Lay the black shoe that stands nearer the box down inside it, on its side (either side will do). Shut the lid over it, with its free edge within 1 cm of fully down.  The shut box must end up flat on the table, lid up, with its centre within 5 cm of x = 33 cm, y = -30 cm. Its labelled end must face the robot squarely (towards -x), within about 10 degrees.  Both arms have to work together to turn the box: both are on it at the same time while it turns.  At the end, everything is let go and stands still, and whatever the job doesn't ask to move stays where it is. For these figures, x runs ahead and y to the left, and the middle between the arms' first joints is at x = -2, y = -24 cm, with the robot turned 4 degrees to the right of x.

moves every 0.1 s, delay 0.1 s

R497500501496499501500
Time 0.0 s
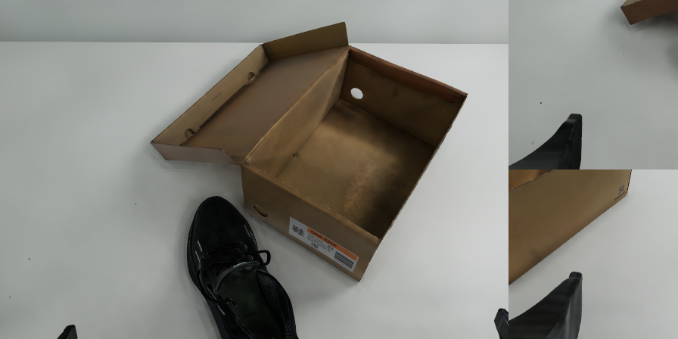C553 R578613288501538593600498500101 L439618286519541589598495481100

R495500501492498502500
R491500503486497504500
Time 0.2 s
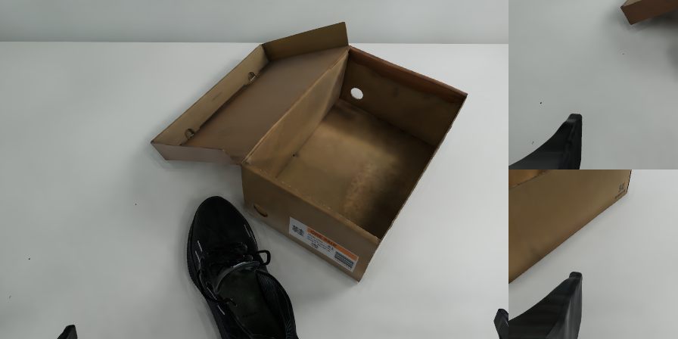C553 R578613288500540592600498501101 L439618286519541589598495481100

R486499504482495506500
R483499505479495508491
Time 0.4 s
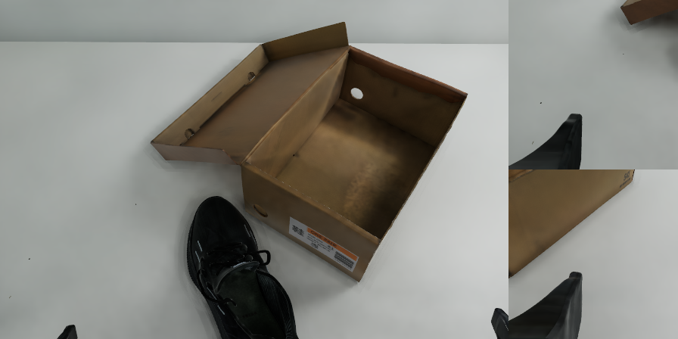C553 R577613288498547588600499502101 L439618286519541589598495481100

R481499506478495508491
R479500506477495508486
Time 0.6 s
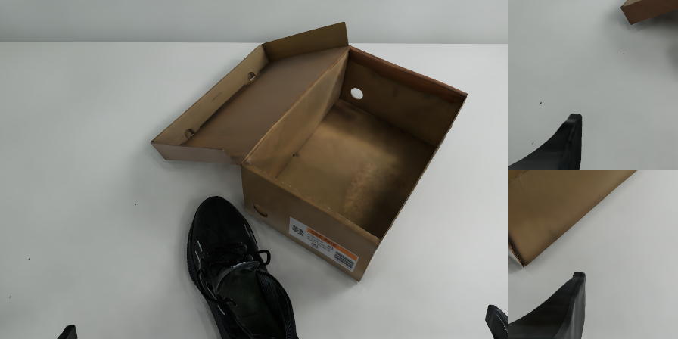C553 R574613289494557582600503505095 L439618286519541589598495481100

R477501506476495508491
R473502505476496508486
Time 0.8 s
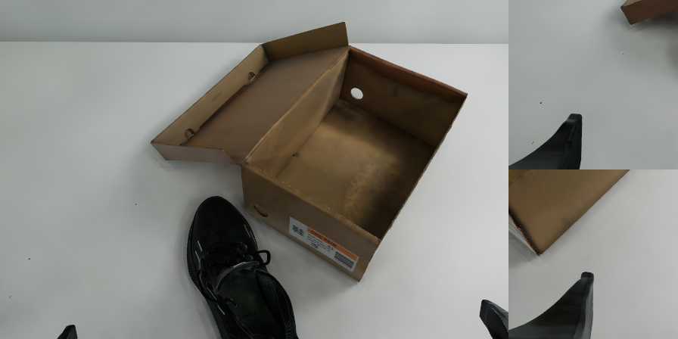C553 R571613290489566574599508507087 L439618286519541589598495481100

R471503504476496508490
R467503503476497506485
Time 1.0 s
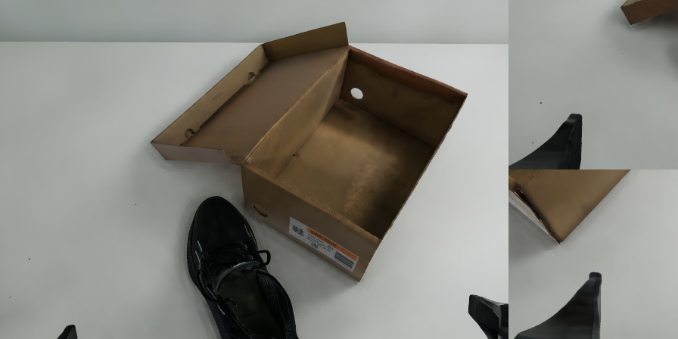C553 R567613291483575564599515508078 L439618286519541589598495481100

R465504502476496504489
R460504500475497504484
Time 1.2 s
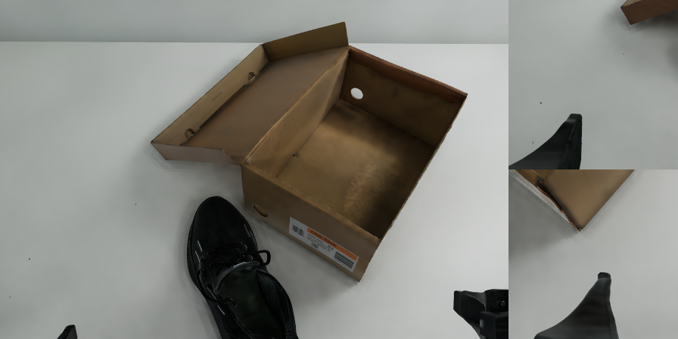C553 R561613292479582554598520508068 L439618286519541589598495481100

R459504499475498502489
R471503498483499501494
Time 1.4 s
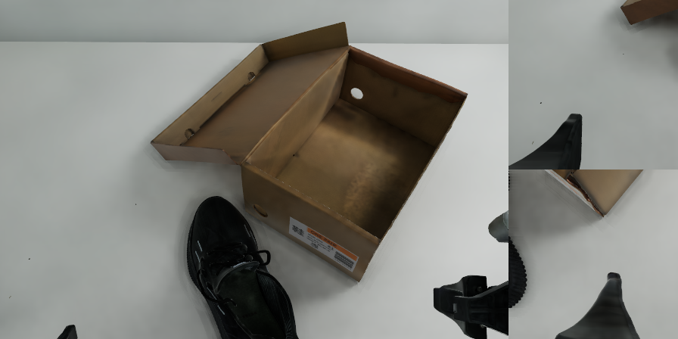C553 R555614293476588542597524507058 L439618286519541589598495481100

R471503497484500500488
R467503497483499499489
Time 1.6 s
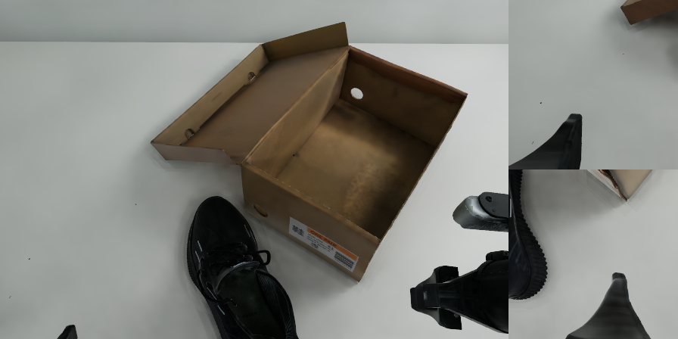C553 R549614292475591532597525505053 L439618286519541589598495481100

R468502497484499499494
R466503496483499499491
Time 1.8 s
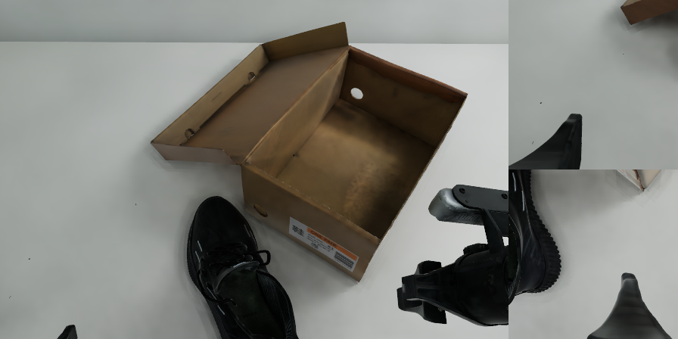C553 R544615292475594524597526503045 L439618286519541589598495481100

R463503494482500499491
R463503494483500500495
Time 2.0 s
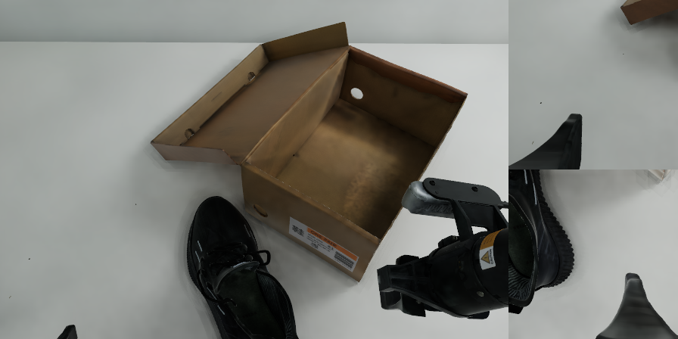C553 R539615293475596516597525502039 L439618286519541589598495481100

R460503493482501500500
R460503492482500499500
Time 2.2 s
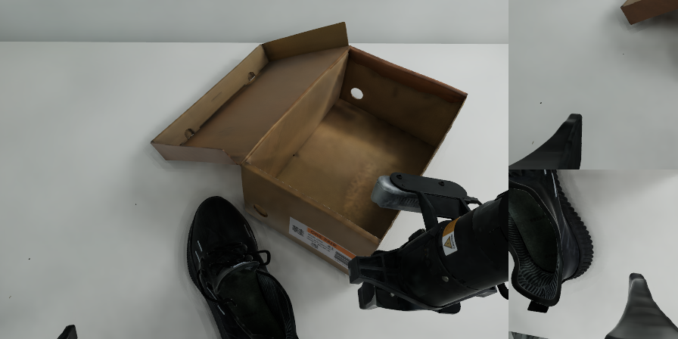C553 R533615292475597508597525499037 L439618286519541589598495481100

R461502491483500499500
R473502492487500499500
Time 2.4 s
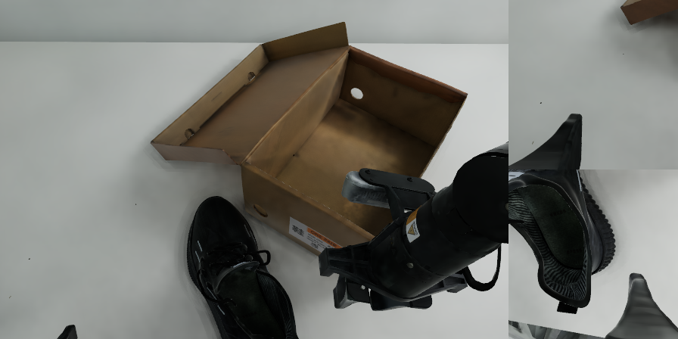C553 R526616292475597499597525497037 L439618286519541589598495481100

R478502492489501499500
R479502493490500499500
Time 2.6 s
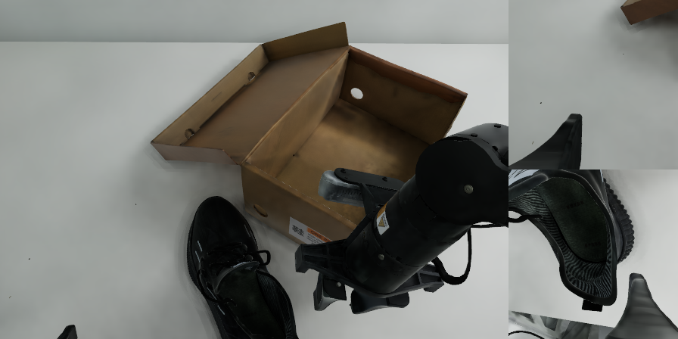C553 R521616292475597493597524495037 L439618286519541589598495481100

R479501493491500499500
R482501493491500499500
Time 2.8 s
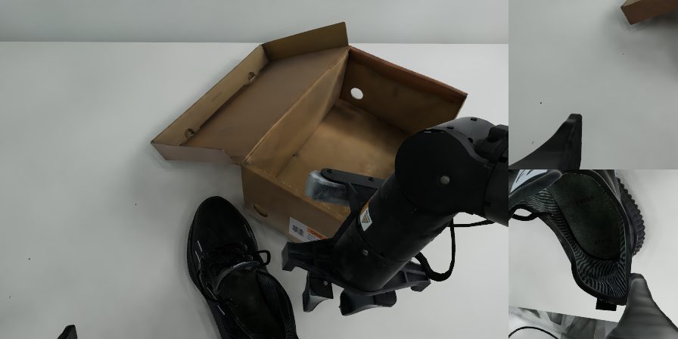C553 R518616291476596489597524494037 L439618286519541589598495481100

R486501494492500499500
R488501494493500499500
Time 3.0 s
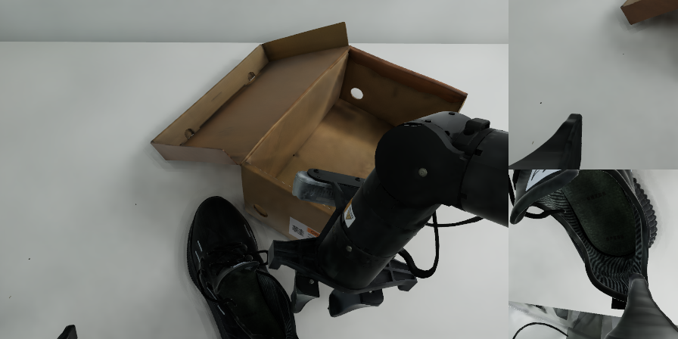C553 R515617291476596486597523493037 L439618286519541589598495481100

R489501494494500499500
R489501494494500500500
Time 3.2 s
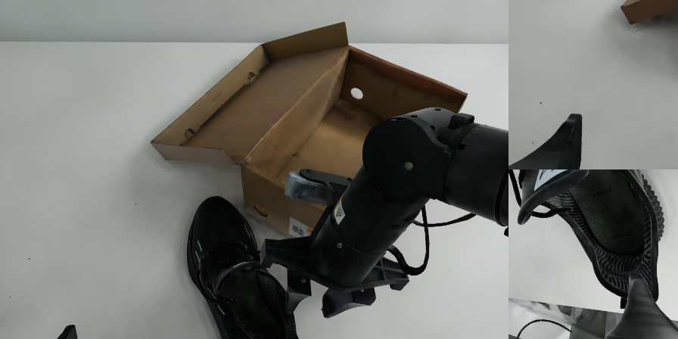C553 R514617291476596484597523492037 L439618286519541589598495481100

R489501495494500500500
R491500495495500500500
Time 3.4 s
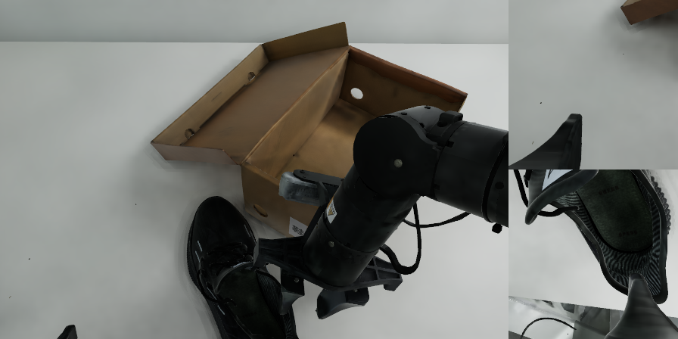C553 R512617291476595482597523492037 L439618286519541589598495481100

R494500495496500499500
R496500495497500499500
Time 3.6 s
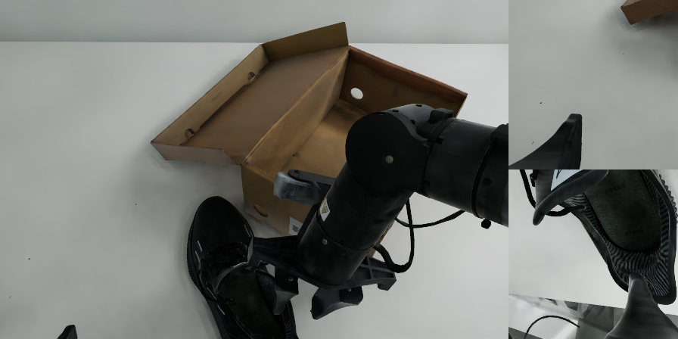C553 R511617291476595480597523491037 L439618286519541589598495481100

R498500496
R499501496
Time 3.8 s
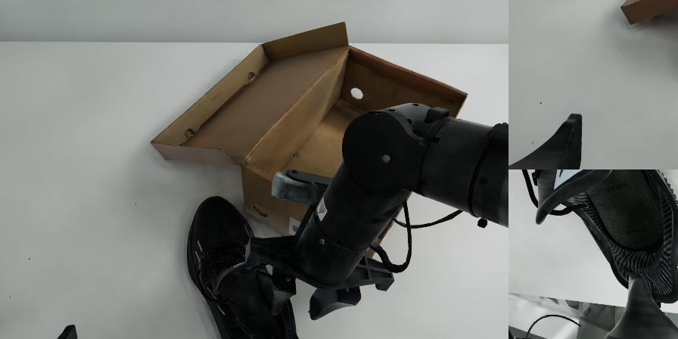C553 R511617290476595480597523491037 L439618286519541589598495481100

R499501496
R499501496
R499500497
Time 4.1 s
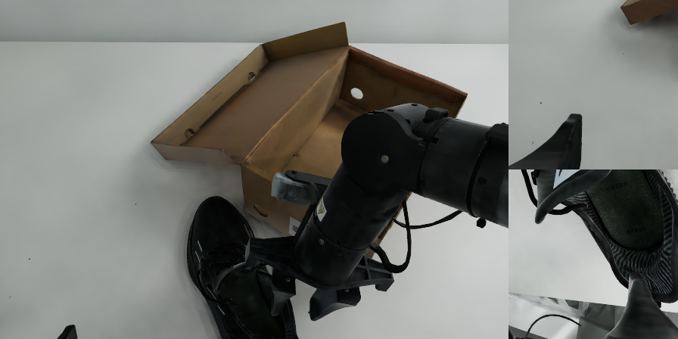C553 R511617290476595479597522491037 L439618286519541589598495481100

R499500498
hold
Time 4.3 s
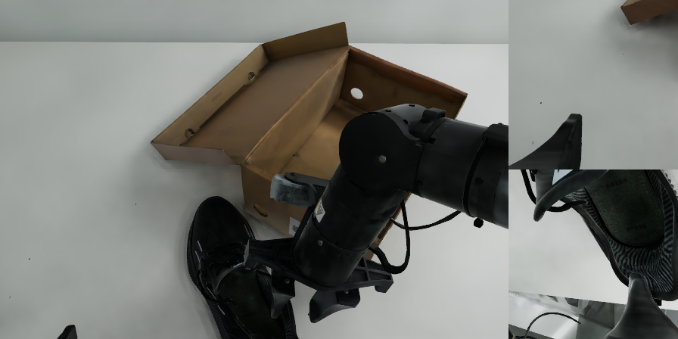C553 R510617290477595478597522491037 L439618286519541589598495481100

hold
hold
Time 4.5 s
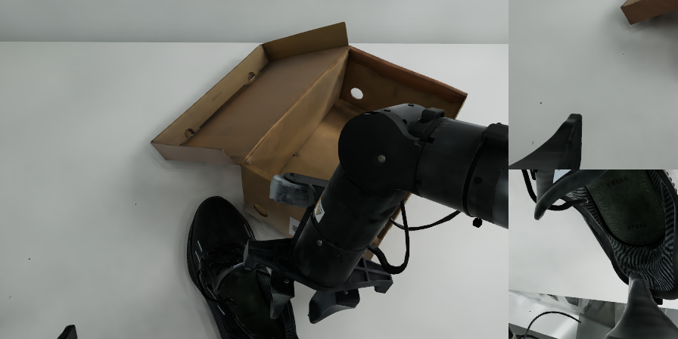C553 R510617289477595478597522491037 L439618286519541589598495481100

hold
R500511501498498498500
R500522502496497496500
R500531502494496495500
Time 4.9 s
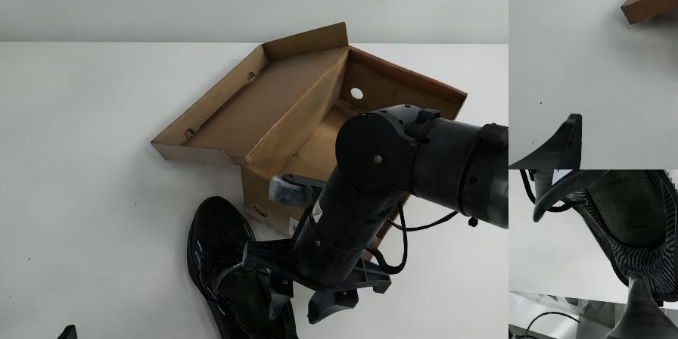C553 R510619290478595477597521491037 L439618286519541589598495481100

R500533501493495494500
R499531501494495495500
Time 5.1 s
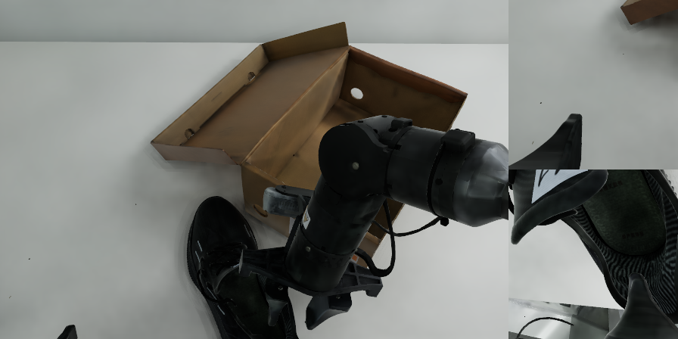C553 R510624289482594472598517492037 L439618286519541589598495481100

R499529501494496496500
R500518501496497498500
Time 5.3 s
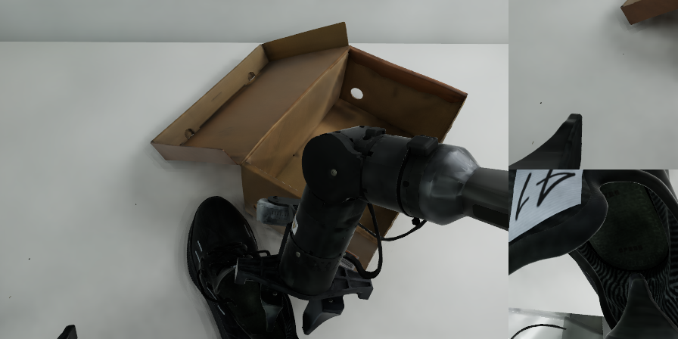C553 R510630289485594468599513493037 L439618286519541589598495481100

R500509501
R500502502500499500464
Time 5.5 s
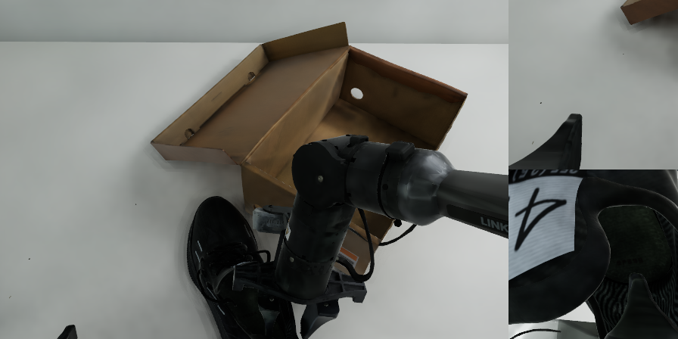C553 R510633289487593465599511494037 L439618286519541589598495481100

R501500502501500500464
R501500502501500500478
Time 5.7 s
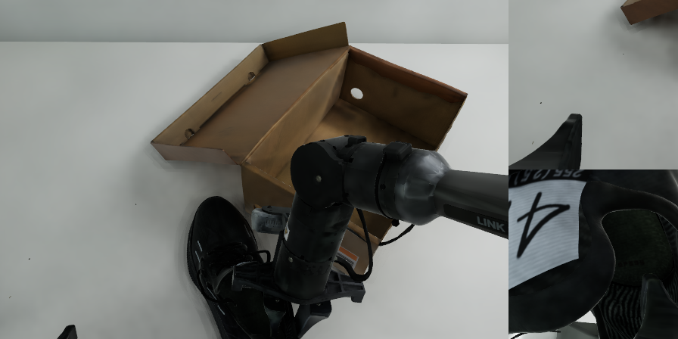C553 R510633289487593465599512495015 L439618286519541589598495481100

R502500501500500500493
R501500501500500500493
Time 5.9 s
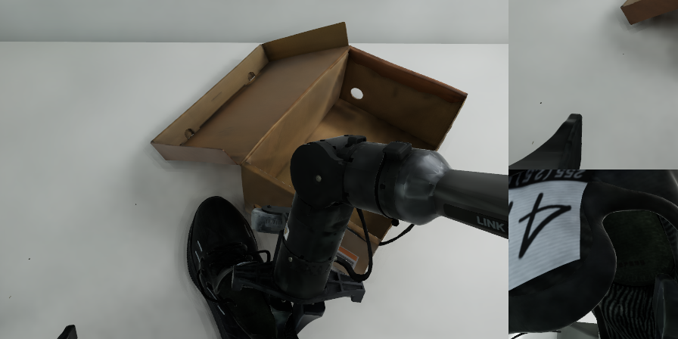C553 R509633289487593465599512495008 L439618286519541589598495481100

R501500501500500500493
R501487500503501502493
R501475500506502504493
R501464501511497506493
R502458503515491508493
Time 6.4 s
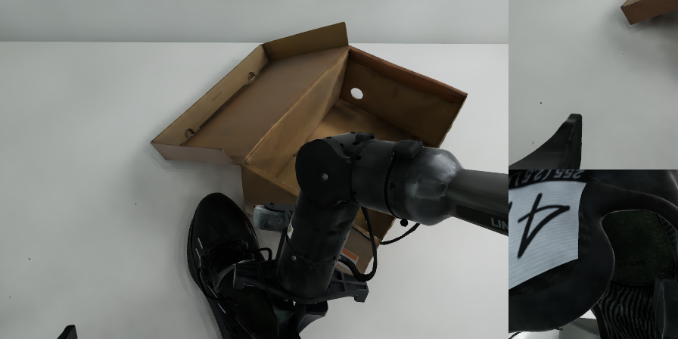C553 R510630289485593468599514494008 L439618286519541589598495481100

R504461505517486507493
R506466506518482506493
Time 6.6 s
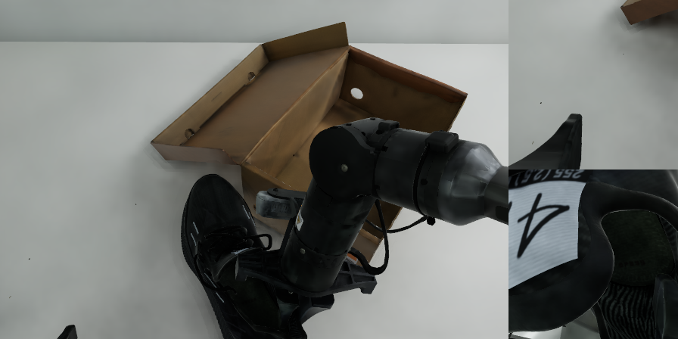C553 R510623290482595474598518499008 L439618286519541589598495481100

R509470509518480504493
R510471512519480504493
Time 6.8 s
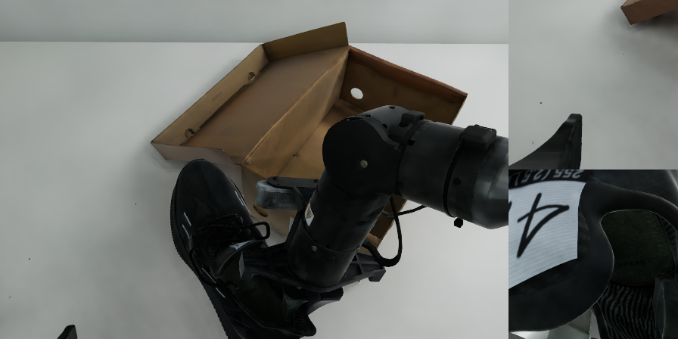C553 R511618291482596481597520510008 L439618286519541589598495481100

R511471514519480503493
R511470516519480504493
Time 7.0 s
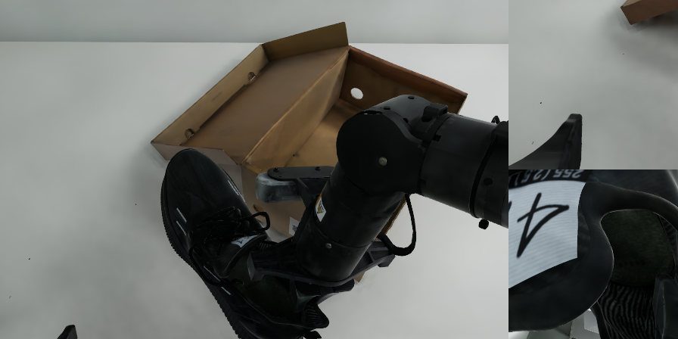C553 R513614292482598488595520522008 L439618286519541589598495481100

R513469519519480503493
R515468524520480504493
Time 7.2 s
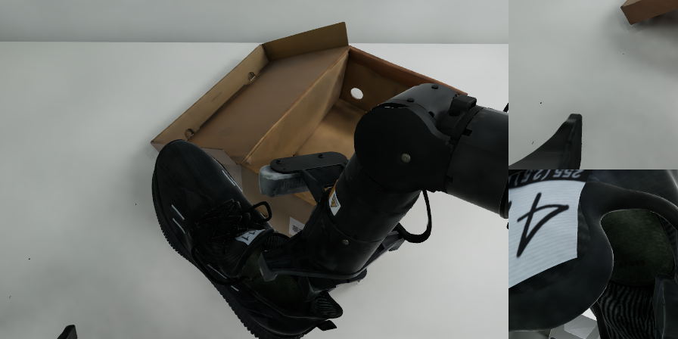C553 R515611294482598494592519534008 L439618286519541589598495481100

R517466529521480503493
R519465533521481503493
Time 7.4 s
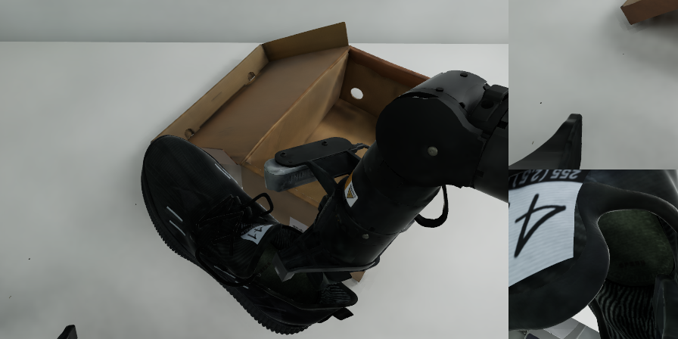C553 R517607297482598500587516546008 L439618286519541589598495481100

R519465536521481502493
R520465538521481502493
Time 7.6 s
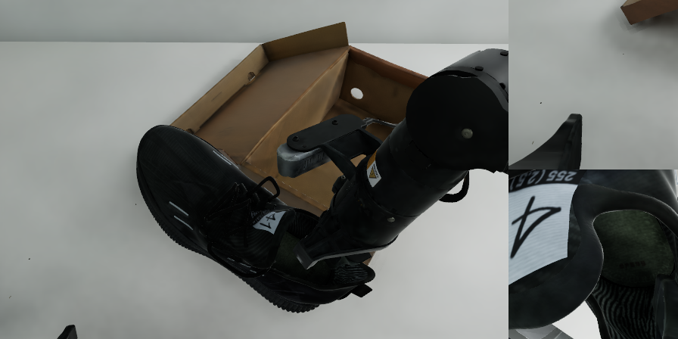C553 R521603301481598507582512557008 L439618286519541589598495481100

R519469541520481501493
R519471543519482500493
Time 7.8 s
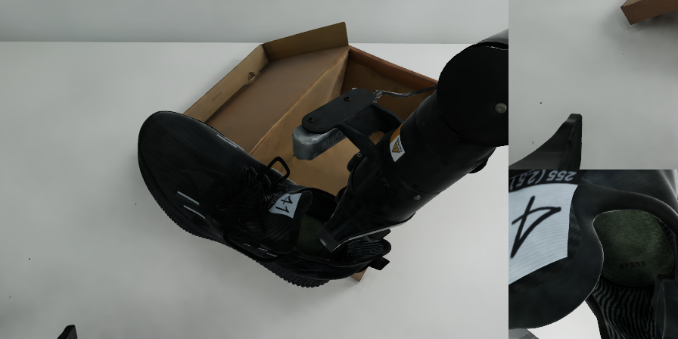C553 R524599307479597513575507566008 L439618286519541589598495481100

R514476536516486500493
R514479537514487498493
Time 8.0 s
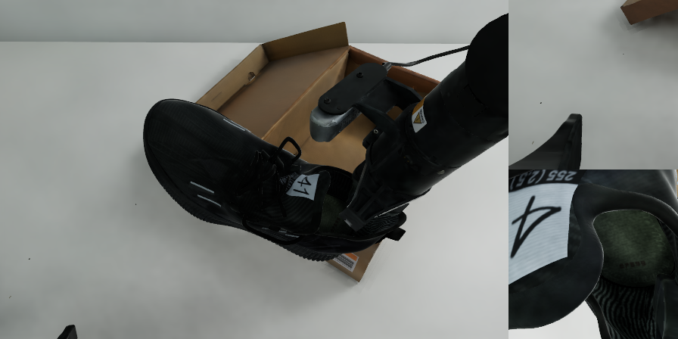C553 R527595312478596519568501573008 L439618286519541589598495481100

R514482540514487497493
R514484539513488497493
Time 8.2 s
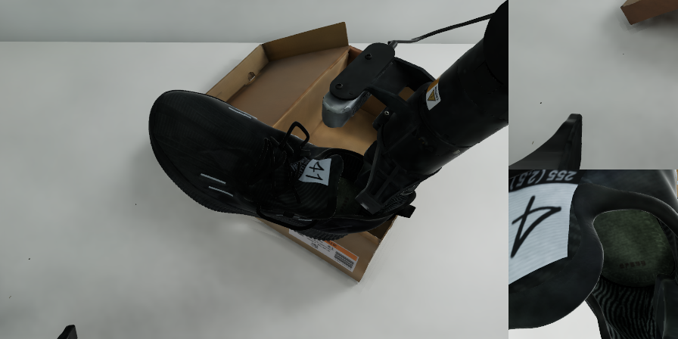C553 R530593317478595523562495578008 L439618286519541589598495481100

R515485540513487497493
R515485542513486497493
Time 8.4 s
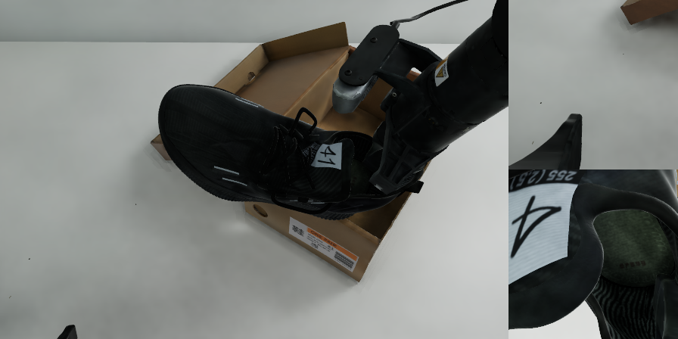C553 R532592323479594527556489582008 L439618286519541589598495481100

R513485539512488497493
R512485539512487497493
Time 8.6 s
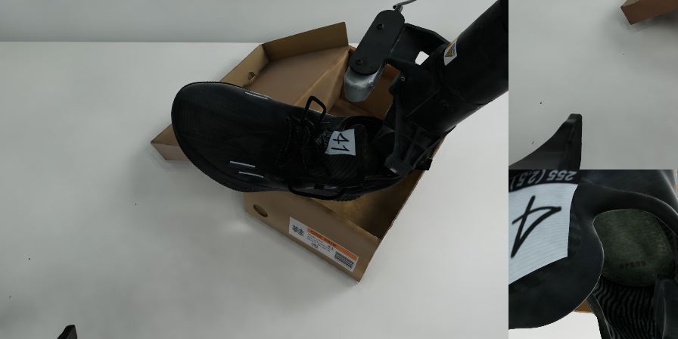C553 R536591329480593530549483586008 L439618286519541589598495481100

R512485540513486497493
R510486535511488498493
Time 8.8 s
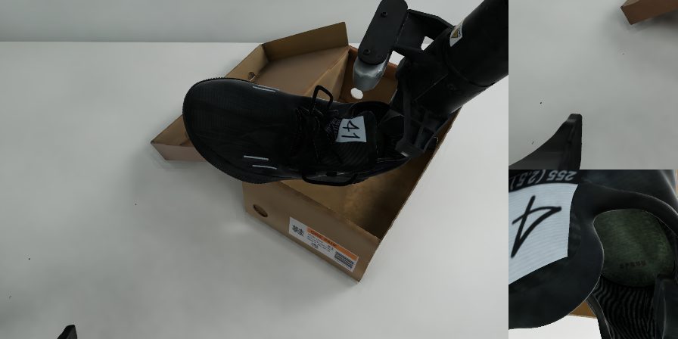C553 R538590335480592533542478588008 L439618286519541589598495481100

R511486537512487497493
R512486540513486497493
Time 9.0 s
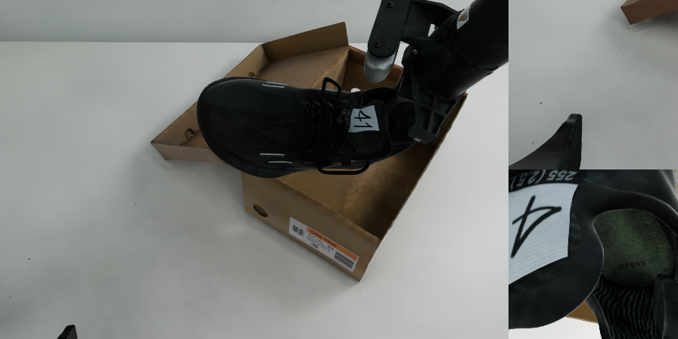C553 R540589340480591535534473590008 L439618286519541589598495481100

R509487533511488498493
R510487535512487497493
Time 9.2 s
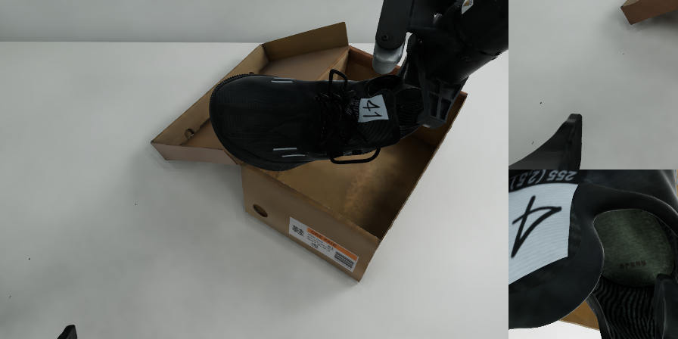C553 R543588346479590538525468591008 L439618286519541589598495481100

R510487540513486496493
R507487533511489497493
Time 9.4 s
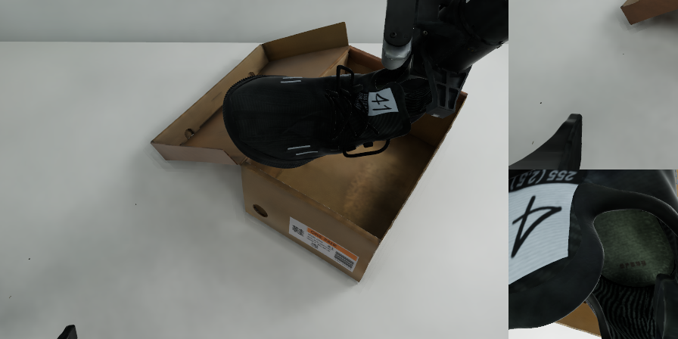C553 R544588351479589540517463591008 L439618286519541589598495481100

R508489535512488496493
R508490538513487495493
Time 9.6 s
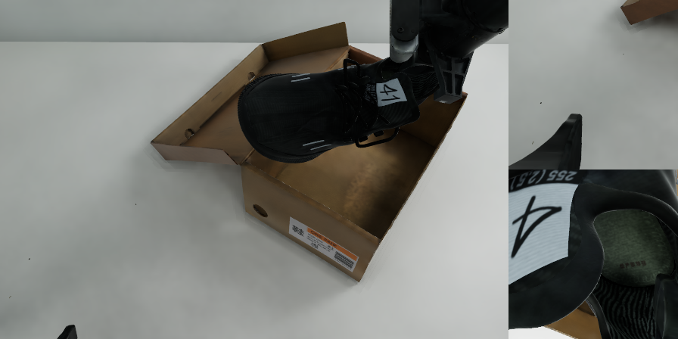C553 R546587356478588543508458590008 L439618286519541589598495481100

R506490531511490497493
R507491530511490497493
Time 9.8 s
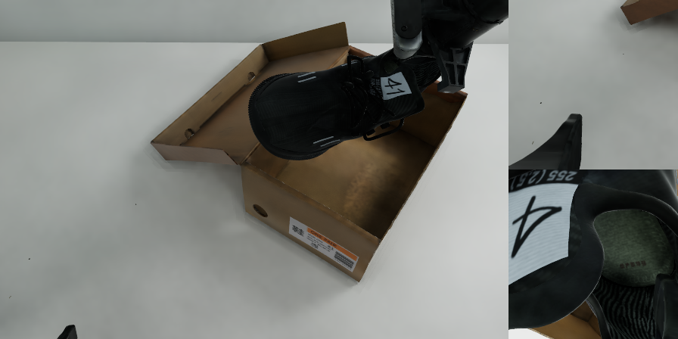C553 R548588362478587545500454589008 L439618286519541589598495481100

R506490529511490497493
R505489530512490497493
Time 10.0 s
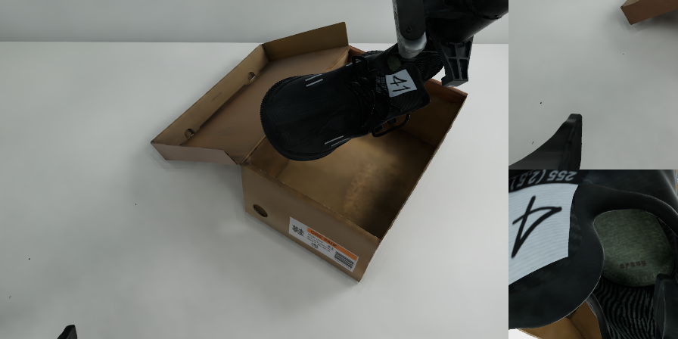C553 R549588365478586546493451587008 L439618286519541589598495481100

R504489523509493498493
R503489520509495499493
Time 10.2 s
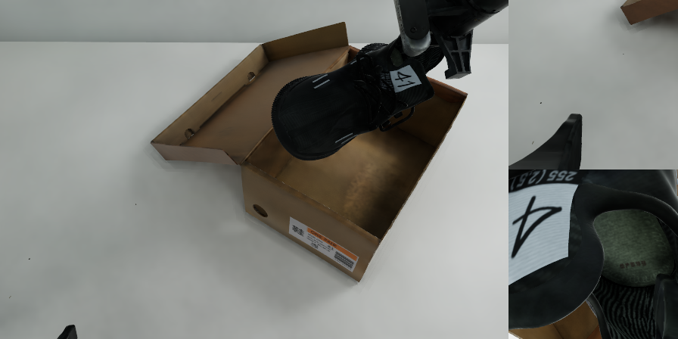C553 R550589369477585548485448584008 L439618286519541589598495481100

R502489518508496500493
R502489517508496500493
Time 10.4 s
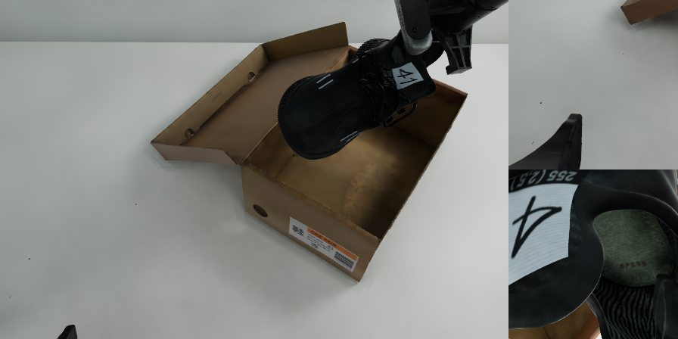C553 R551589372477584549481447583008 L439618286519541589598495481100

R502489516508496500493
R503489515507497500493
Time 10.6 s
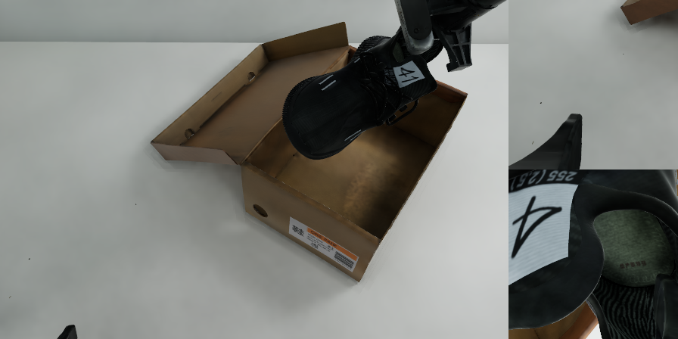C553 R551589374477583550478446581008 L439618286519541589598495481100

R502488514507497500493
R502488514507498501493
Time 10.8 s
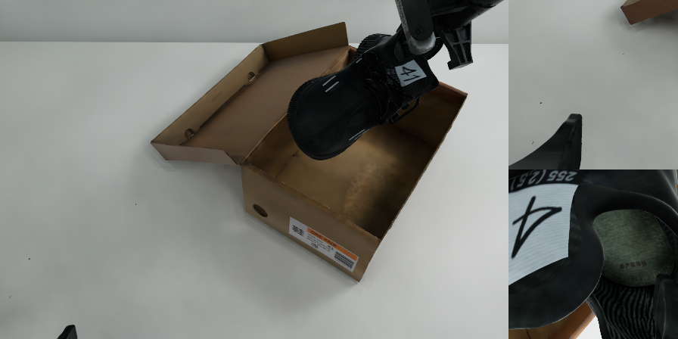C553 R551589376476583551475444579008 L439618286519541589598495481100

R502489512507498501493
R501489509506499501493
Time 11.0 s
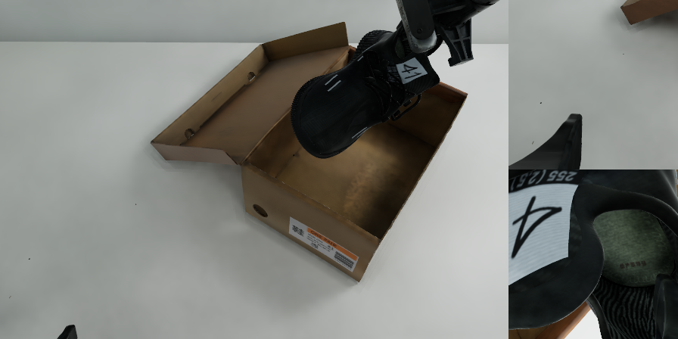C553 R552589377476582552473443578008 L439618286519541589598495481100

R500488507505500502493
R500486507505501502493
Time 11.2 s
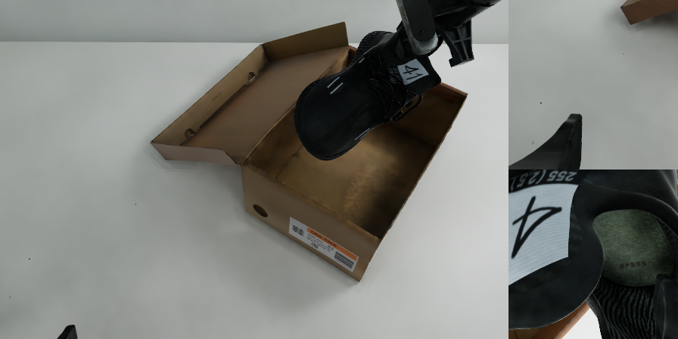C553 R552590377476582551471443577008 L439618286519541589598495481100

R500486506505502503493
R500487505504502503493
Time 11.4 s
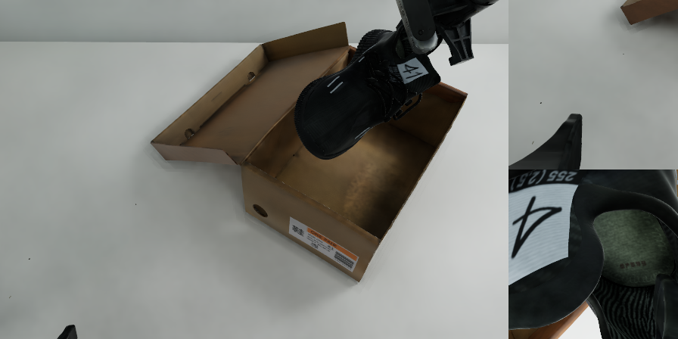C553 R552590378476582552471443577008 L439618286519541589598495481100

R500488504504502503493
R500489504504502502493
